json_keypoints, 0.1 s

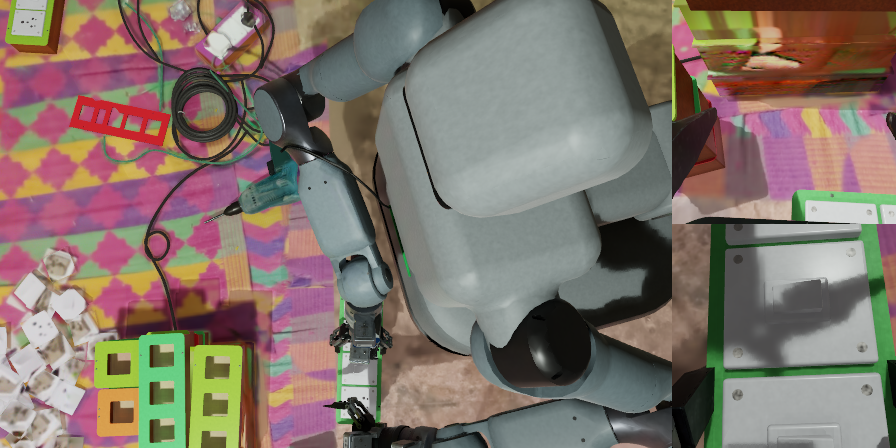R 184 214 93, 15 49 -86, 95 -31 -1, 90. L 300 329 229, 78 -23 -59, -29 -96 -1, 101. Camera 213 117 1421, -4 -16 -99, -96 27 0
{"right": {"points": [166.1, 155.3, 196.1, 131.2, 230.6, 93.4, 236.0, 196.9, 92.1]}, "left": {"points": [206.7, 356.6, 299.4, 282.7, 271.3, 228.4, 317.5, 387.6, 229.8]}}

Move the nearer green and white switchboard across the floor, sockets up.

{"right": {"points": [166.5, 177.7, 164.8, 151.7, 246.7, 61.8, 217.3, 226.2, 61.6]}}
